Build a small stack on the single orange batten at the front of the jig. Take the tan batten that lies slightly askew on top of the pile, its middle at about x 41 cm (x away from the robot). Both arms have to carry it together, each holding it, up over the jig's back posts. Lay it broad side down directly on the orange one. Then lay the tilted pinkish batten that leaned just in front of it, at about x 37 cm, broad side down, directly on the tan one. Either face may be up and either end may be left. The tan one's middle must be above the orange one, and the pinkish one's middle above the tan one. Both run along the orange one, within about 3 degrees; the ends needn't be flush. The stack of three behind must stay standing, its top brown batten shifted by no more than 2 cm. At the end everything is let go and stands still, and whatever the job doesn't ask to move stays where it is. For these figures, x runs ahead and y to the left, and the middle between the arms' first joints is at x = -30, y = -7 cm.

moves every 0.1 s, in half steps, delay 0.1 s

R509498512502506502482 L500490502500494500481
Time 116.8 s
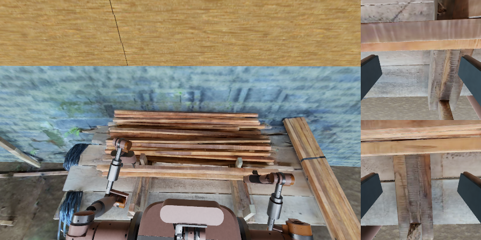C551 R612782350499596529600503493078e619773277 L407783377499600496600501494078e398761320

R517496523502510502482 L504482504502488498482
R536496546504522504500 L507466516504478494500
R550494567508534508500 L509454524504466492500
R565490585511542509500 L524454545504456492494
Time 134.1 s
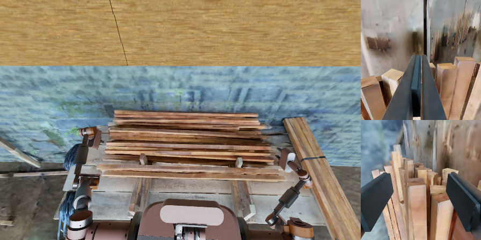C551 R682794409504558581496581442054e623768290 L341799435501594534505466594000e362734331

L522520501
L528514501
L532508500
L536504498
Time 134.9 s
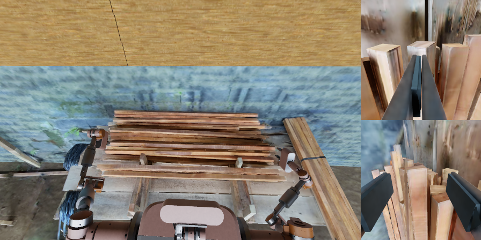C551 R682794409504558581496581442054e623768290 L354802436500594534505466594000e366740329

L518502499
L510502499
L506502498
hold
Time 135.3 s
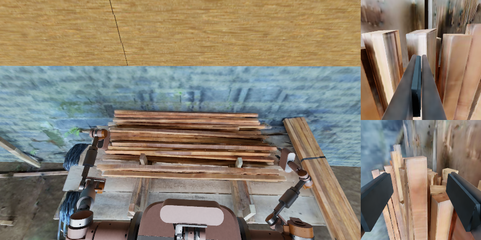C551 R682794409504558581496581442054e623768290 L356802436500594534505466594000e367741329

hold
hold
hold
R500504506500498500495 L500494500
R501506512502498500495 L498486498
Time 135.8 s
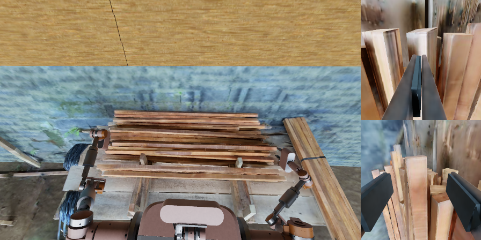C551 R682794409504558581497581442051e623768291 L356802435500594534505466594000e367741329

R501512526 L502470498
R502518538 L504458498
R502520540 L528448497502500500540
R502520538 L552444495502500500540
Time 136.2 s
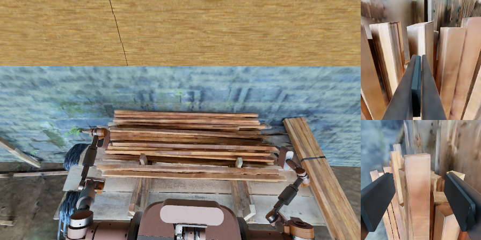C551 R682798416503557582497582443050e624766295 L359794434501594534505466594016e368741329

R502516530 L584446496504502500533
R501514522 L608452494504502498511
R501510514 L624460493506502498500
R500506508 L630464493508500500500e568532506
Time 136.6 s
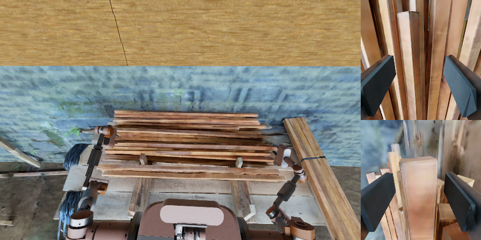C551 R682801421503557582496582443050e625764298 L380784433502593536504463593049e374745329

R500502504500500500460 L634476491508502500500e576534504
R500500502500500500460 L638484493508502498500
R502500500500500500469 L638492491508500498500
R500502500500500502469 L638496491510502497500
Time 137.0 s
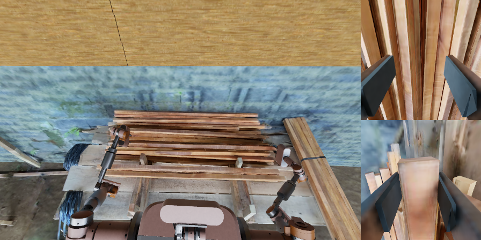C551 R682801421503557582497582443032e625763299 L408781431503591542503458591049e388751329

R500496500500500500469 L634502489514502497500
R500490500 L630504487516500497500
R500474498 L621514480524500495500e565548448
R500458498500500496490 L613520478530500492500e550558427
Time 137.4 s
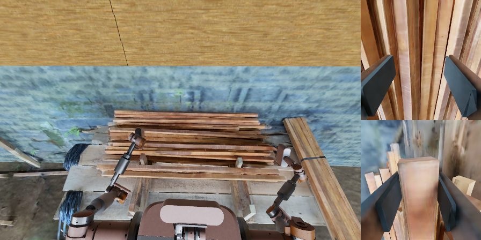C551 R682799421503558581498581442032e625763299 L434782429505584553501446584049e401759322

R498436500500500494490 L603530471536500490500
R496422500502500494490 L596532469540500490500
R496410500502502494490 L580534468534498492500
R498404500500502492490 L571530472530500492500e504532424
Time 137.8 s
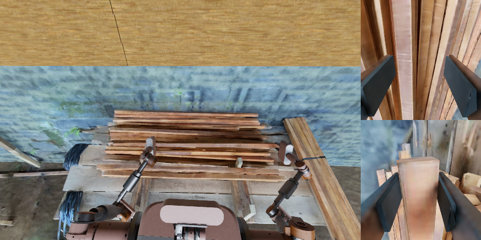C551 R682785420506559581502581441032e625763300 L454787424509567574496426567049e408770305

R498410500502502494490 L549522481522500495500e488518455
R498422500502502496490 L529516486512502499500
R500446500502502496490 L512506493506500502500
R500462502 L502502498
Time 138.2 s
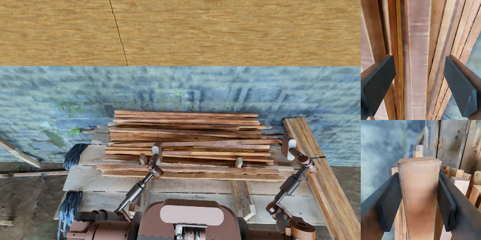C551 R680770421508558581507581442032e625761303 L462790421510558581493419558049e408773297

R500482500 Le479496511
R502492500 Le479496513
hold
hold
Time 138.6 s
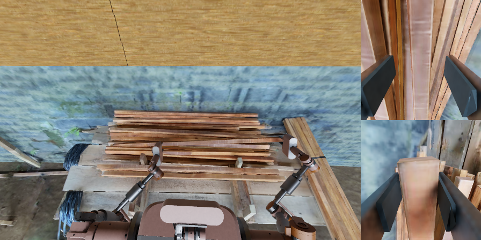C551 R680768421509558581507581441032e626761304 L462790421511557581493419558049e407773298

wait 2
L501506510
L501514516
L504522530500502500500
L504528540e488488533
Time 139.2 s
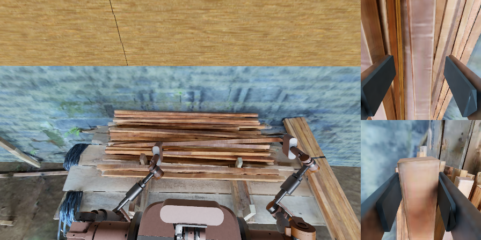C551 R680768421509558581507581441032e626761304 L463793424511557581494419558049e406772300

L502526538e492488532
L502522534
L503514522
L503506512
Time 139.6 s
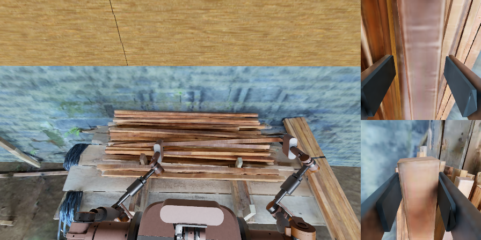C551 R680768421509558581507581441032e626761304 L463798431511557581494419558049e406770305

L500502504500500500460
L500500502500500500460
L500502502500500500470
L500502500500500500470
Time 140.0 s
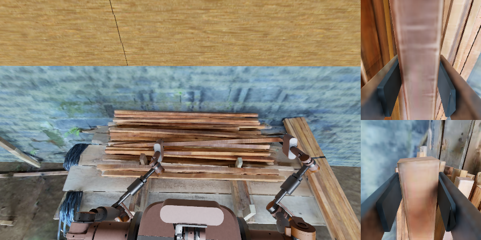C551 R681768421509558581507581442032e626761304 L463798431511557581494419558030e406770306

L500500500500500500470
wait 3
L500492502
R500500502500500502490 L498484502500502502490
R500500502498500506490 L498464506500502506490
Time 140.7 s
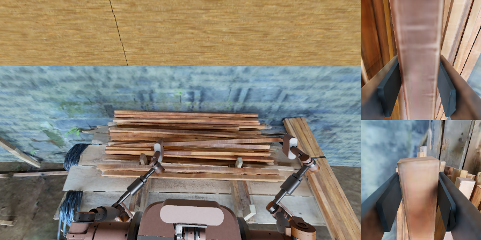C551 R681767421509558581506581442032e626760304 L463797432511558581494419558030e406769307

R500498500496500506490 L496446508498500506490
R502500496488502509490 L496426504490502509490
R502502492481502511490 L496414498483504511490e498460572
R501502482473500511490 L497410486473504511490e507446588
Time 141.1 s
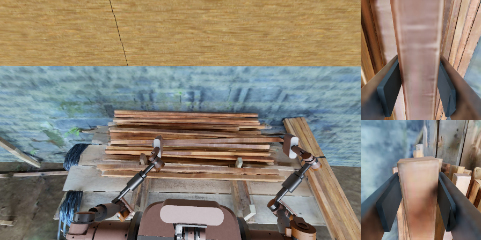C551 R681768420505565576500576435032e629756308 L462784432508565576500424565030e408764316

R501502472465500512490 L499412476467502512490
R502502456458500508490 L500428456463502512490
R503500442456500506490 L503444438458502508490
R504502426458498504490 L502462420458502506490e523454549
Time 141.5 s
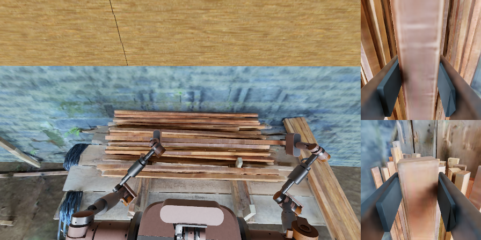C551 R680769410499585553493553416032e636749315 L460771422502585553506447584030e412754330

R504502416460498502490 L503476408460500504490e514466535
R503504406464496500490 L501486400468500504490
R501502402470496500490 L498492394472500501490
R501504396476498499490 L498496390478502501490
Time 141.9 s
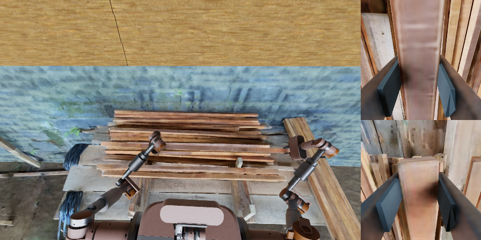C551 R680768391497595530493530405032e642745314 L460767401499595530505470595030e416750334

R498508394480498499490 L498502388482502501490e497522478
R499524404484496499490 L499520398486500499490e485528473
R498538418486496499490 L497536410488502501490
R499562438490496499490 L498564428490502501490
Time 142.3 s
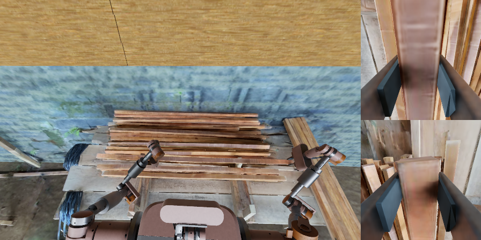C551 R679772372497598519494519402032e644750306 L460771379499598518504482598030e415756328

R500582454492496498490 L499584444492500498490
R500584466494496498490 L498588456
R499580476494496498490 L498582464e460530454
R499558484 L497558476496500500490e466518472
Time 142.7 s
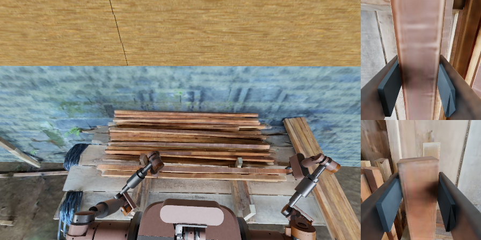C551 R679788365497599515495515401032e642757298 L460789369499599515503485599030e411764318

R499538488 L497536486
R502518492 L500516494
R502506496 L500506496
hold
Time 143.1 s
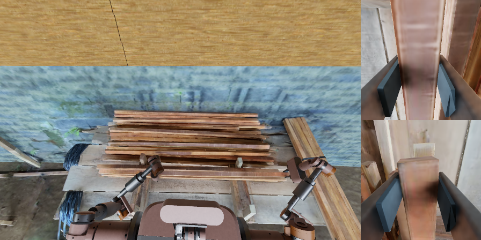C551 R679793364497599514495514401032e640760295 L459793368499599513503487599030e408766315

hold
R504506498 L504502504
R508510500 L510506507
R514520499 L515518513500504500490
R520528499500500500490 L519526517
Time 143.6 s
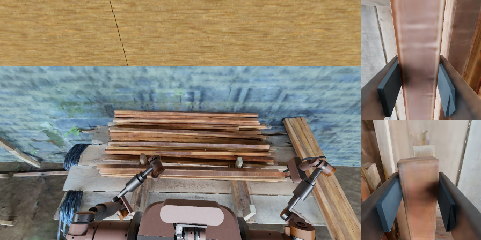C551 R681795364497599514495514401032e640760295 L461795369500599514503486599030e408766315

R514534501 L513532513
R508538502 L508536508
R504534500 L502532502
R500528498 L500526500e484500501
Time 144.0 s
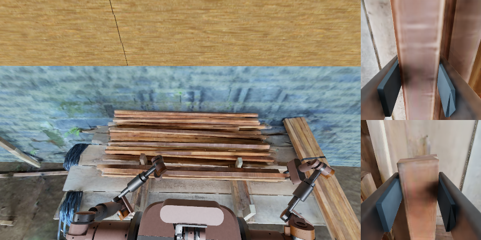C551 R683802364497599514494514401032e640760294 L463802371500599513504487599030e408766315

R500518500 L500516500e484498505
R500510500 L498508500
R500504500
hold
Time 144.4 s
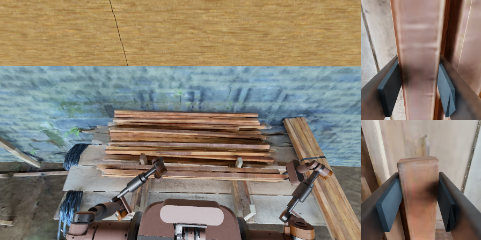C551 R683805364497599514494514401032e640761293 L463804371500599513504487599030e406766315

hold
hold
R500500498500498500515 L500500500500502502514
R500500498500498500515 L500498498
R500500500500496500510
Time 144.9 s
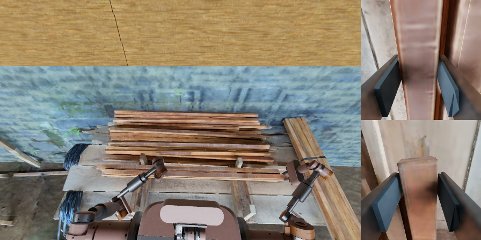C551 R683804364497599514490514401046e640761293 L463804370499599513507487599043e406766315

R498498500500492500500 L500498500500498498490
R498494500500492500500 L500494500500498498490
R498490498500492500500 L500490498
R498478498500492500500 L500478496
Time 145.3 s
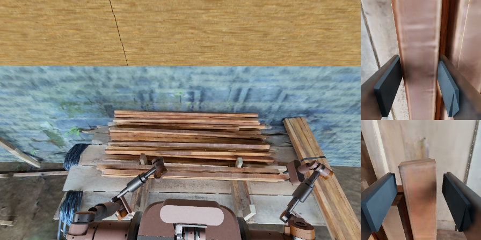C551 R684804364497599514490513401046e640760293 L463803371500599514507486599033e407765315

R498466496500492500500 L500468496
R498450494500492498500 L502452496
R500440492500492498500 L502440494
R500440494502492500519 L502440494502498500531
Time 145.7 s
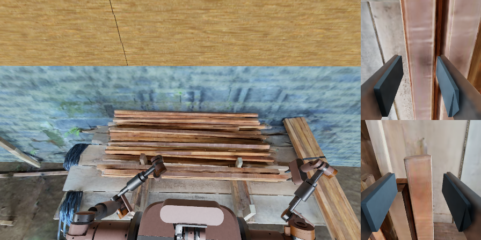C551 R684794362497599513490513401046e642759295 L463794369499599513507487599033e408764317

R500444494502492500519 L502444494502498500531
R500460496500492498500 L502460496500498500511
R500474498500492498500 L502474498
R498488500500492500500 L502488500
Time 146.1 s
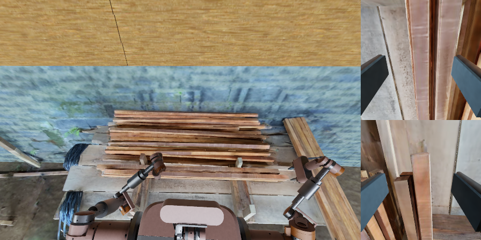C551 R684786361498599514490514401065e644757296 L463785368499599514508486599064e411762320

R498496500500494500500 L502496500
R496500500500492500500
R496500500500492500500
R498500500500492500500
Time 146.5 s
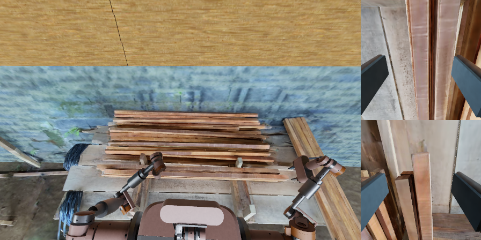C551 R684785361498599514490514401065e645756297 L463785368499599514508486599064e412762321

R498500500500492500500
R496500500500492500500
R496500500500492500500
R498500500500492498500
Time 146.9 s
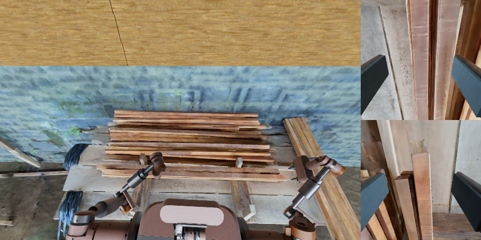C551 R684785361498599514490514401065e645756297 L463785368499599514507486599064e412762321

R498500500500492498500
hold
hold
hold
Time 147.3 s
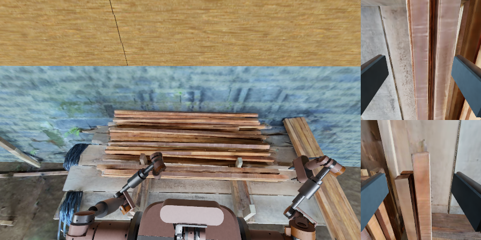C551 R684785361498599514492514401065e645756297 L463785368499599514507486599064e412762321

hold
hold
hold
hold
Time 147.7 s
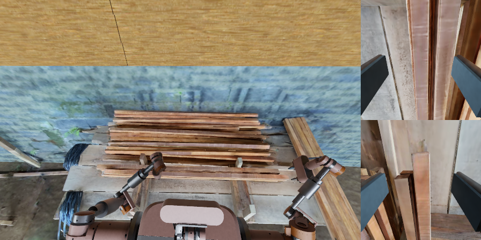C551 R684785361498599514493514401065e645756297 L463785368499599514506486599064e412762321

done
